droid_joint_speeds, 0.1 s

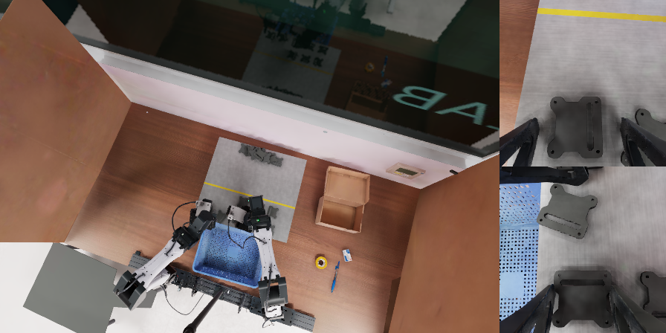R joints 27 111 90 -55 -30 -60, 333 19 143, -4 54 -84, 100 3 -3, 49. L joints -24 74 47 -29 -18 -24, 320 165 141, 60 6 -79, 11 -99 1, 69. Camera 228 -86 1475, 25 10 -96, 31 -95 -1

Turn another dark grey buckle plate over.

[0.00, -0.01, -0.02, 0.01, 0.00, 0.00, 0.95, 0.00, 0.00, 0.00, 0.00, 0.00, 0.00, 0.25]
